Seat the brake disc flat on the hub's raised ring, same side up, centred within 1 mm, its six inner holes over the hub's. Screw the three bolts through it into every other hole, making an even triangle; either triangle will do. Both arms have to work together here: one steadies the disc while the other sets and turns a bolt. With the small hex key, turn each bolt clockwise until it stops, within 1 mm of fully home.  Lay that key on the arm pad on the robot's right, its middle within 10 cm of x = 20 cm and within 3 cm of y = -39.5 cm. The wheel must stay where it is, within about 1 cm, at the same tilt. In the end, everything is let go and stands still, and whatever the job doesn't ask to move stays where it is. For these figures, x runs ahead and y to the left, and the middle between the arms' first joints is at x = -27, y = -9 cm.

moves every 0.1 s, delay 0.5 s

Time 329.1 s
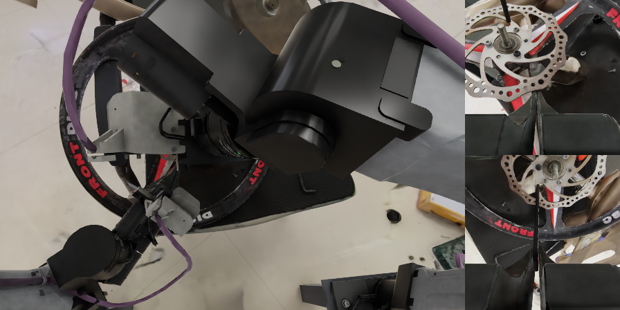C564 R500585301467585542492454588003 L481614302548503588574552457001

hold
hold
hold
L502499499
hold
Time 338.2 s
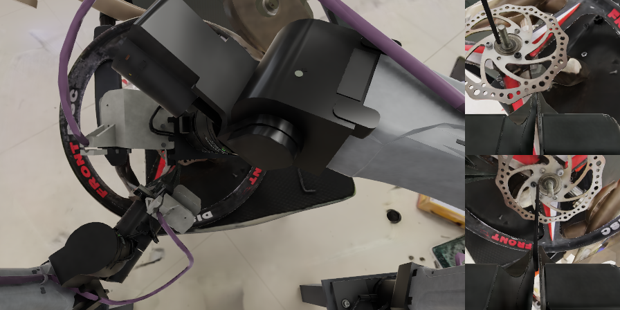C564 R496588303464583543495453588003 L481614303548504588574552458001

R501504501
R501502500
L500502500
hold
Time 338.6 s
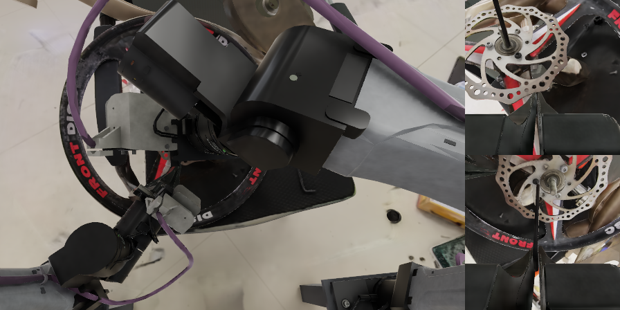C564 R497591304466584542495454589003 L481613303548503588574552458001

hold
hold
hold
hold
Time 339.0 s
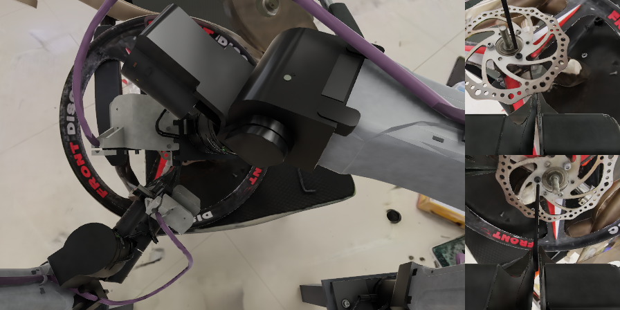C564 R497592304467585541495455589003 L481613303548503588574552458001

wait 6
R499502501501499500498
R497503503501498499498
R497504503502497498498
R496504504502497499498
R496502503502497499498
R498502502
R498501501
R499501501
R499501501
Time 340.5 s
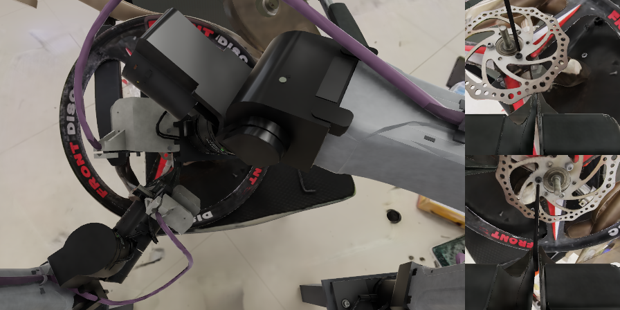C564 R497593305467585541492454588003 L481613303548503588574552458001

R498501501
hold
hold
hold
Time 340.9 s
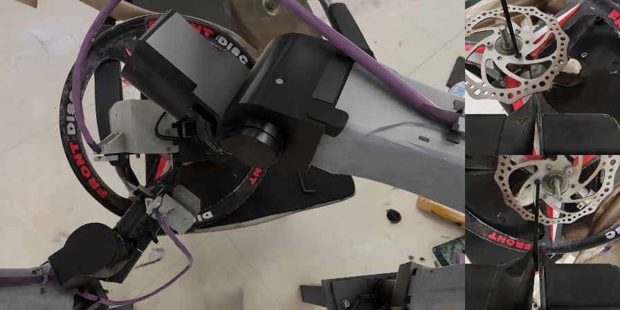C564 R497593305467585541490453588003 L481614302548503588574552458001

hold
hold
R499500500
R499501500
hold
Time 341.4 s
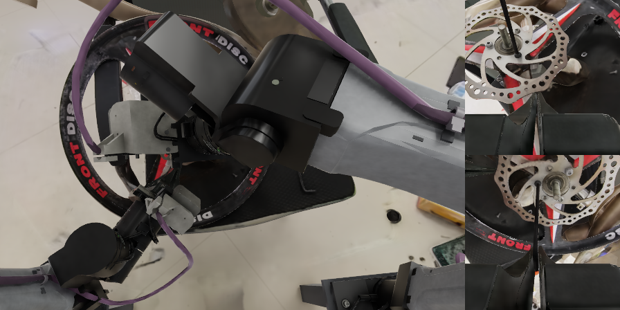C564 R496594305467585541490453588003 L481614302548504588574552458001

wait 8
R500501500
R500502500499500499498
hold
hold
R500500500500500500498
hold
